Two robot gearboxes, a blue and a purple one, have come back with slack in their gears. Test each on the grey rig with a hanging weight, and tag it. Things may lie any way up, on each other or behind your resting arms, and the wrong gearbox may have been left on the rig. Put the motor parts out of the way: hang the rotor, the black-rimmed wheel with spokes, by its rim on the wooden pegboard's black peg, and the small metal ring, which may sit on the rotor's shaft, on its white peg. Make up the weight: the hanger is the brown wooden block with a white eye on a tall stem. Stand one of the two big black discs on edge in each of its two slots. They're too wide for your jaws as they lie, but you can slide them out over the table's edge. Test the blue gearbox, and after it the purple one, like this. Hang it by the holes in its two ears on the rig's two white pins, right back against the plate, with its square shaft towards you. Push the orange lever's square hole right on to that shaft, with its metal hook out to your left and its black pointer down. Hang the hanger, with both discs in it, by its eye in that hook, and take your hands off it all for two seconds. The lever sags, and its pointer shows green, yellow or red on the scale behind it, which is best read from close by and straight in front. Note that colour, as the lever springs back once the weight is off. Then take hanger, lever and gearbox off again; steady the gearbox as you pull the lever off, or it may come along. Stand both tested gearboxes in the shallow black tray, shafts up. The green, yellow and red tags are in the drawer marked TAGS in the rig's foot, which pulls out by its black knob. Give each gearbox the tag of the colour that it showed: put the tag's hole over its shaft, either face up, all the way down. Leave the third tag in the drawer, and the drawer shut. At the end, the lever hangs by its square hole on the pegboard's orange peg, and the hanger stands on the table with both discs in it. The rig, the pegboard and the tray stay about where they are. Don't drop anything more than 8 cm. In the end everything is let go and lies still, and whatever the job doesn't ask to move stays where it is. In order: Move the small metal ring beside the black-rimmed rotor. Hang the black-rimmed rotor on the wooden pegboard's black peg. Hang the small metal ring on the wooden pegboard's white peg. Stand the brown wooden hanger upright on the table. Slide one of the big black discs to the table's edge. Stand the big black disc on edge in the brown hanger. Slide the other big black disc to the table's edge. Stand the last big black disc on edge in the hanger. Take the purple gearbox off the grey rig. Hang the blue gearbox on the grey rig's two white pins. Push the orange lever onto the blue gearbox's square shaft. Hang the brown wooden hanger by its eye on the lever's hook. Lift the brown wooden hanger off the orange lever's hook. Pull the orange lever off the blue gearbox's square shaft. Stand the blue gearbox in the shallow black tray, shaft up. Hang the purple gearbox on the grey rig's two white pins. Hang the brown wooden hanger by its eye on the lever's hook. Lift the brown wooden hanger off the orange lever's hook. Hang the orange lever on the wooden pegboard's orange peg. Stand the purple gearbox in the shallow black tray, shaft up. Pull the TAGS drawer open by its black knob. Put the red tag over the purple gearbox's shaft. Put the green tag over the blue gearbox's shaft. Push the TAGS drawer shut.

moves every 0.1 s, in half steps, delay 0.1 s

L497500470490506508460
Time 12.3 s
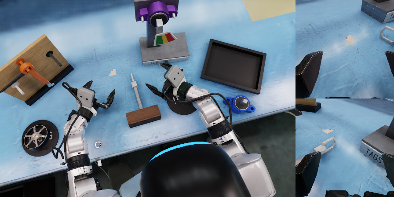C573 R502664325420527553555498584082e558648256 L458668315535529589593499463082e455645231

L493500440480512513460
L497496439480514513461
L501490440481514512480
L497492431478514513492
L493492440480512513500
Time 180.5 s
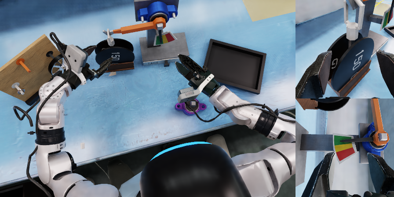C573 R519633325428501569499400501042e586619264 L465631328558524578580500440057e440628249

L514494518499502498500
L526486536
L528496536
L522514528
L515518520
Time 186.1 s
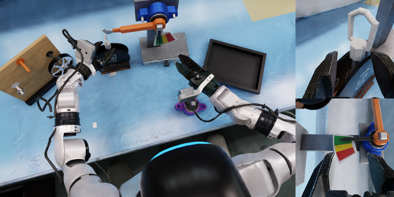C573 R519633325428501569499400501042e586619264 L465644341550524583586500449041e448630257

R503480521499498498500 L489488479
R503460544500498494500 L478482457503500503500
R505454551500498494500 L481476452
R507454553500498494500 L508464454510502509500
R510452558498498491500 L524456455514502516500
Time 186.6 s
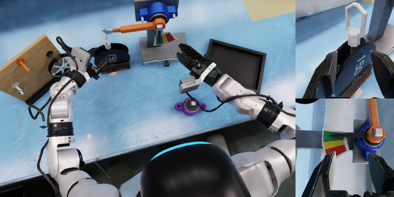C573 R519627331427503568496400500042e586616268 L461642334549525583586503448041e444631251

R508452556500498494500 L529456458516502519500
R510452556500498494500 L530456462517502521500
R511450561500498494500 L529460466517502523500
R510452556500498494500 L526466472515500520500
R509474535 L526468478518500525500
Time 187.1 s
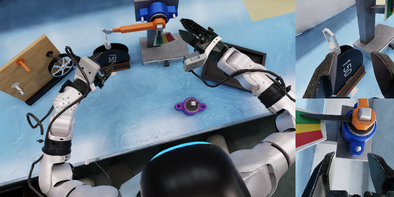C573 R519617343425507566490401499042e582613274 L468634325548522585582523448041e440631243

R509492515 L528472480521500530500
R505496505 L531472485522500535500
R501492502 L530476489522500535500
R503492503 L526478494522500537500
R501492502 L525478498524500537500
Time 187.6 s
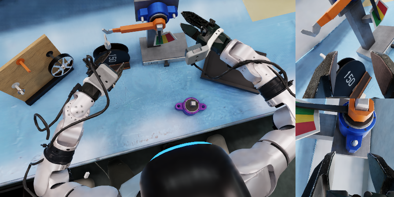C573 R520616346425509565488401500042e581612276 L475627321545519587572549452041e438629242

R501492502 L525478500524498537500
R501492502 L525478500524498537500
R501494502 L525478500524498537500
R501496502 L522480502524498537500
L522480504524498535500
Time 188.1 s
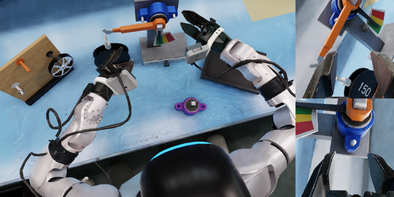C573 R520615346425509565489401500042e581612276 L483620320543514589554575462041e438625246

L522480504524498535500
L520482511524496535500
L518486519524496537500
L512492532524496535500
L508498539521496530500
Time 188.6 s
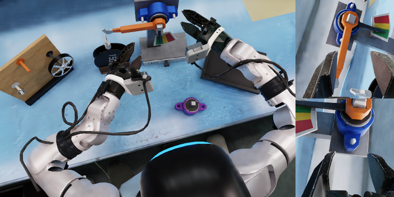C573 R520615347425509566489401500042e581612276 L490615322542509590530592477041e438620253

L501500537517496523500
L500498533514496518500
L499498529511496513500
L499496527512498511500
L495496526510498511500
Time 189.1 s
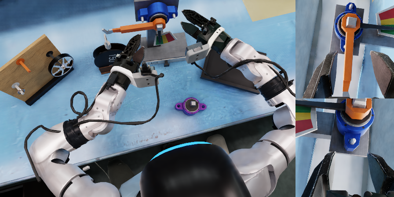C573 R520615347425509566489401500042e581612276 L492615328542507591515598486041e440618258

L496494524510498511500
L498494524510496509500
L498494522510496509500
L496492515509496506500
L493492511505496503500
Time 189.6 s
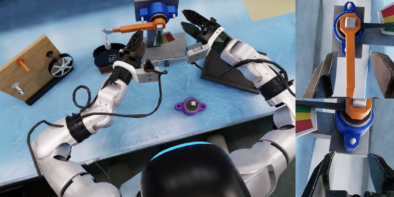C573 R520615347425509566489401500042e581612276 L493616331542506591508599490041e442617260

L494492509
L494490509
L492490508
L494492507
L495492505e502510499
L495492505
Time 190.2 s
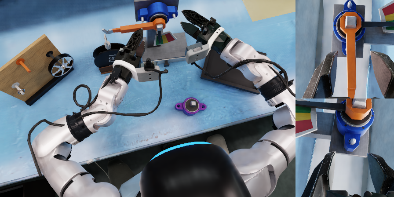C573 R520615346425509566489401500042e581612276 L493615332541505591507599491041e442616261

L495496503
hold
hold
hold
R490500506 L504504509500502498500
R479500511 L507506520501502496500
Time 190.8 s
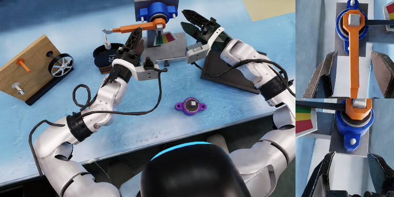C573 R520615347425508565489401500042e581612277 L493615333541504591507599493041e443617261

R477504519 L510506527
R482510522 L511502528
R487510519 L511500523
R488510515 L510504519
R491508510 L507506512
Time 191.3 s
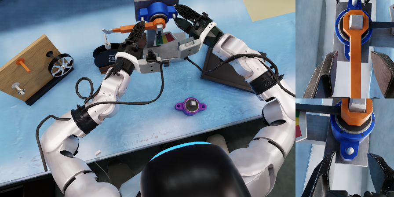C573 R515614350425507565490401499042e577614280 L494615338541502591508599494041e445618264

R494508507 L508504508
R497506503 L507502504
R498506501 L506502501
R498504500498500500476 L504502499498502500460
R498504500498500500476 L507502498498504500460
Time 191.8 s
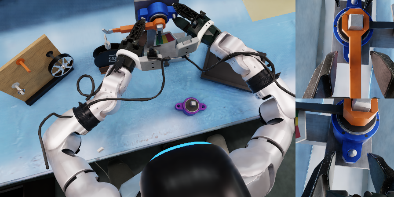C573 R514615351425508566489401500036e575615281 L495615339540502591508599494034e447618265

R498502500498500500487 L506502500498502500474
R499500498500500500495 L504500499498502500487
R499500498500500500495 L504500499500502500488
R499500498500500500495 L504500499500502500488
R499500498500500500505 L505500497498500501490
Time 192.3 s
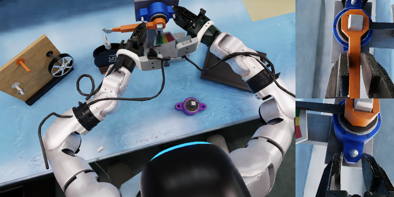C573 R514615351426509566489401500024e575615281 L495615340541503591508599493013e447618265

L503500495497498505490
L503498495496496507490
L503498495496496509490
L505498487497498505490
L505498481
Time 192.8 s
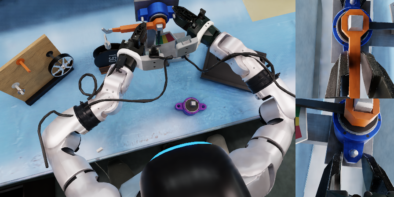C573 R514615351426509567489401500024e575615281 L495615339538507592505599490013e447616266

L506498475
L507498473
L507498481
L506498483
L504498483
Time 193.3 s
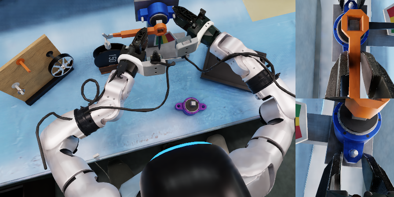C573 R514615351426509567489401500024e575615281 L495615335538508592505599489013e446616265

L504498483
L502496484
L493496488
L493496488
L492496492
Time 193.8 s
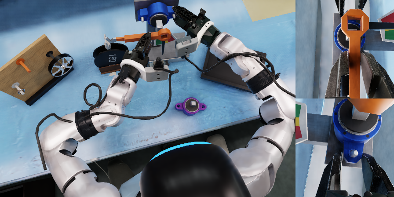C573 R514615351426509566489401500024e575615281 L498614331541508591504599489013e445617264

L492498498
L491498502
L491498502
L491500502
L491498502
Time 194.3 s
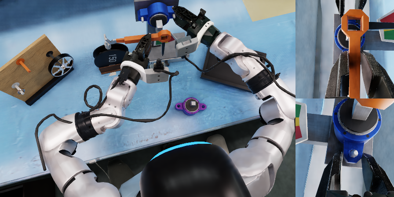C573 R514615351426509566489401500024e575615281 L498614330540508591504599489013e445617264

L494498500
L496498501
hold
hold
hold
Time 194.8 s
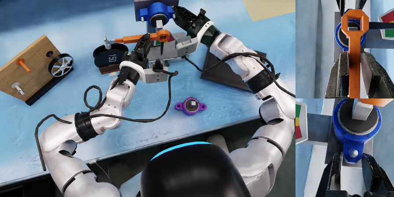C573 R514615351426509566489401500024e575615281 L497614330539508592504599490013e445617264

R500500502500500500519
R500500500500500500519
R503500503500502500511
R503500505
R503500505
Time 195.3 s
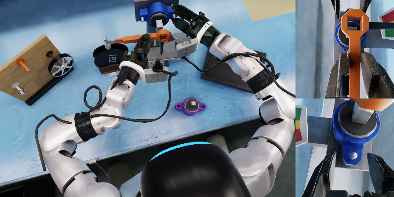C573 R514615351425509566489401500041e575615281 L497614330539508592504599490013e445617264

hold
hold
R512500487 L480480491
R523498473 L462458480
R530494464 L454444470
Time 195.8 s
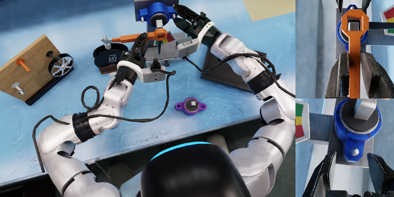C573 R516616350426509566488401500041e576614280 L494612330537507593503600491013e443616262

R519488476 L479464476498506500490
R503478464497496505506 L474470475498506500490
R493472449492494506506 L462472470
R490470435490492506500 L445466463
R469486453489490510500 L452488461499506496490
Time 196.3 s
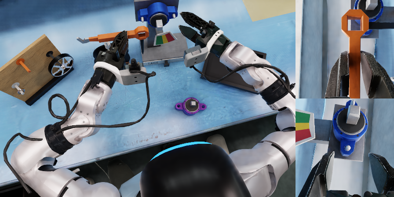C573 R519613342424510565489401502046e582612275 L482604325536507593502600491013e435610253

R451506473485490511500 L450514462499506496490
R447518490483490508500 L455526466499506496490
R464520495487494503500 L473512477501506496490
R486518498492498500500 L479512484
R500512502 L479518486
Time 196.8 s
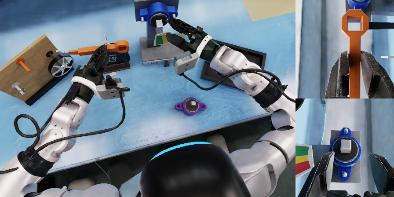C573 R510612337419510558495401510047e581614276 L472607317538508592502600491013e430607237

R500508500 L476526488
R500506500 L482520491
R500506500 L483516494
R500506500 L485514494
R500504500 L487514495
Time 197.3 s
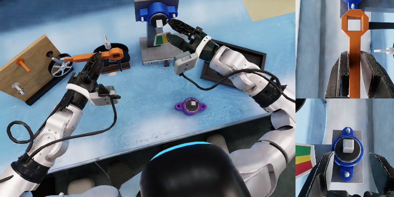C573 R510613337420510559495401511047e581614276 L468611315539507592503600491013e429606232

R500504500 L487514495
L485514496
L485512496
L490508498
L494506499
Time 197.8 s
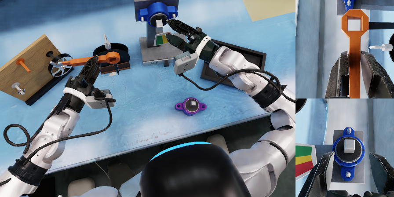C573 R509613337420511559495401511047e581614276 L465614314539507592503600491013e429605230

L496504501
L496504501
L496504499
L496504499
L496504501e500508498
hold
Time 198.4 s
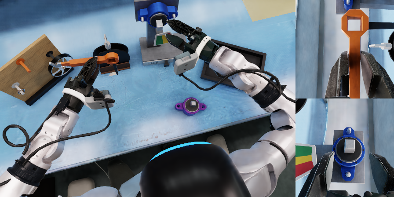C573 R510613337420511559495401511047e581614276 L465614314539507592503600491013e429605230

hold
hold
hold
hold
R488502507501504502500
R476504514501510504500
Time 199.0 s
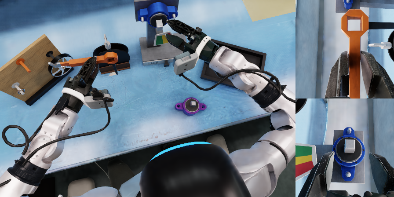C573 R509614337420511559495401512047e580614276 L464614314538507592504599491013e429606230

R472502520501508502500
R477498519
R483500518
R486502515
R489500510
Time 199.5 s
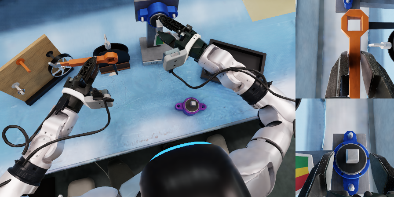C573 R504615340422510561498401513047e576618280 L464614314539507592504599491013e429606230

R492496506
R495494505
R497494503
R498494501504500499460
R498494500504500499460
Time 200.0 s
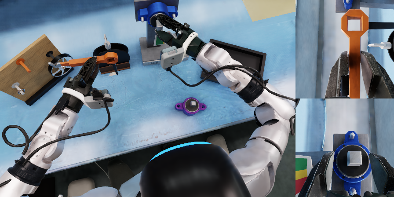C573 R503614342422509562499401512040e574618281 L464614314539507592504599491013e429606230

R498502500501500496467
R500498500502500499485
R500498500502500499485
R498498500502500499485
R501496480
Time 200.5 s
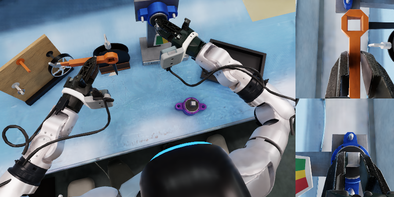C573 R503615341422509562497401512016e574618281 L464614314539507592504599491013e429606230

R506494462
R507492448
R508492446
R524496455493504504490
R541502463483510508490
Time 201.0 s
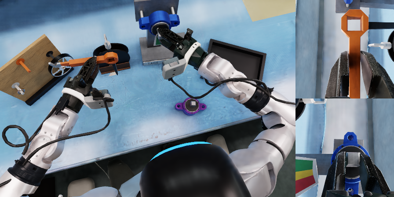C573 R504615333422511562496401512016e579618276 L464614314539507592504599491013e429606230

R559496478479518517490
R564480483479520524490
R569482489479522526490
R571484489477522525490
R570482491479522526490
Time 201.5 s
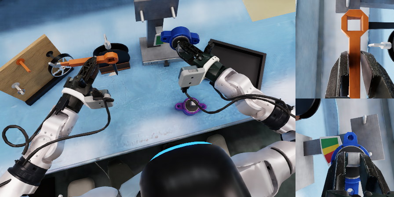C573 R519622328432521570508407536016e587615265 L464614314539507592504599491014e429606230

R570482491479522524490
R569480495481522524490
R569482495479522524490
R570486500479522524490e508502453
R572492502478522521490
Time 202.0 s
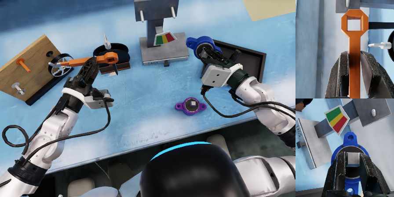C573 R537625326442530576530421554016e591613253 L464614314539507592504599491014e429606230

R571500506479522519490
R572506510476524521490
R573516513474524520490
R573522515472524520490
R572528518472524520490
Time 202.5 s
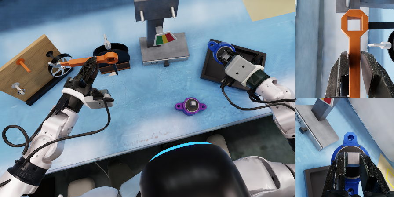C573 R553630326452540578551440562016e592615246 L464614314539507592504599491014e429606230

R573532523472524520490
R549520519482516512490
R544522520482514512490
R546528522478516513490
R542522521485514511490
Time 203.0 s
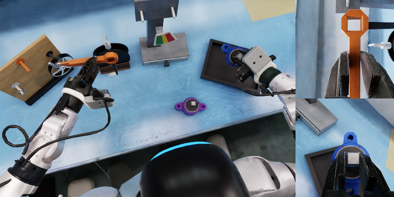C573 R565637330458551575566460563016e592615248 L464614314539507592504599491014e429606230

R544528522481516512490
R549532525478516515490
R542524521483514510490
R549532519481516512490
R552534522478516513490
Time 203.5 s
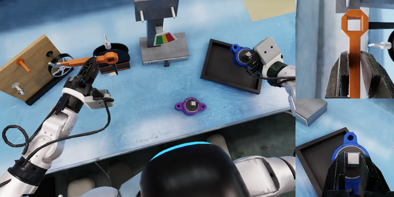C573 R575645334462559571577477560016e591615254 L464614314539507592504599491014e429606230

R546520522483514510490
R547528516482514508490
R544528513482514508490
R549524519484514506490
R537522508487510503490
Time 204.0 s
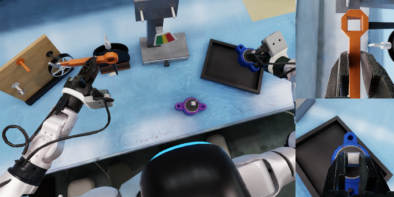C573 R583651339463565566585494553016e589615262 L464614314539507592504599491014e429606230

R528524503489508501490
R520520503494504500490
R514514508498502501490
R515510506500502498490
R513508505500502498490
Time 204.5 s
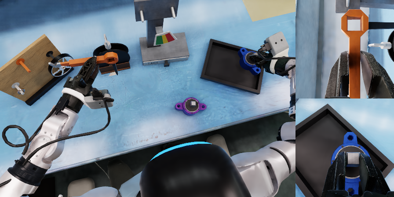C573 R588658339465570562588501548016e586616267 L464614314539507592504599491014e429606230

R511504507
R510502509500500498490
R513504507500500498490
R511500505
R509496504
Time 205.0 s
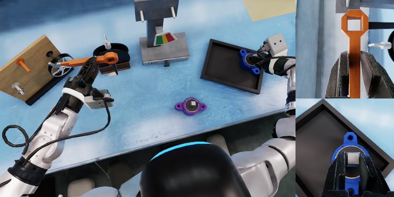C573 R589661340465571561588503547016e584618269 L464614314539507592504599491014e429606230

R505490505
R503488505
R503488505
R503488505
R503488505
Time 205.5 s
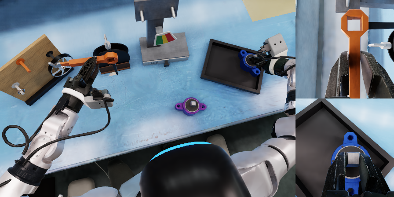C573 R590662340466571561588502547016e584618270 L464614314539507592504599491014e429606230

R501492502
R501494502
R501496502
hold
hold
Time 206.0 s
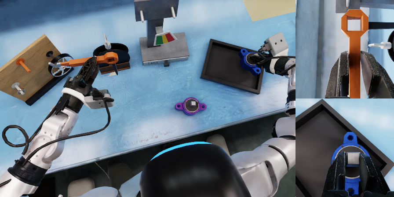C573 R590661340465571562588501547016e584617270 L464614314539507592504599491014e429606230

hold
hold
R498512500
R496524499498500501490
R494528500
R496528499
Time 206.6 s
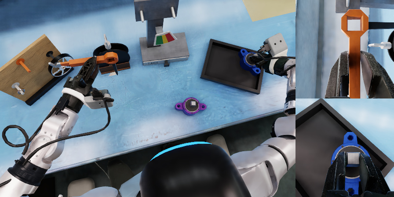C573 R590662341466571562588501547016e583618270 L464614314539507592504599491014e429606230

R497520497
R496516499
R494510499
R494510499
R494506499498498501522
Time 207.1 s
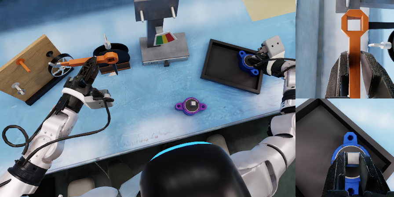C573 R590665341466571562588501547016e582619271 L464614314539507592504599491014e429606230

R494506499498498501522
R497510495498500501517
R501518490494502500500
R498514491
R497508497
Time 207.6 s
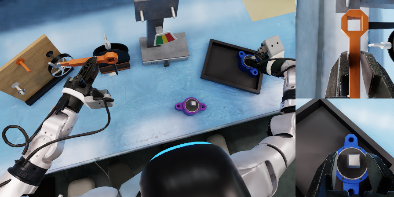C573 R589665341465570562588502548037e582619271 L464614314539507592504599491014e429606230

R497506497
R507474481498498500500
R513444466
R488434476499482498507
R458438495499468496507
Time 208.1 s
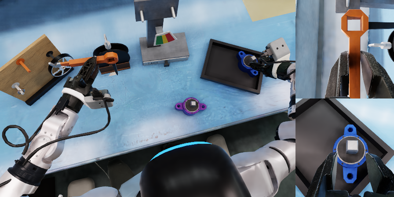C573 R592661336466573559587501549038e585617268 L464614314539507592504599491014e429606230

R447460505496460491500
R454480501491460485500
R454490501489458485500
R457492499489460485500
R454498492488460484500
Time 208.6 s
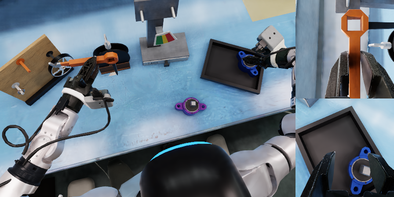C573 R580652338455577545569498573043e584612272 L464614314539507592504599491014e429606230

R451500489489458485500
R445500480489458485500
R439498472491458487500
R437502455494462490500
R441500448498468493500
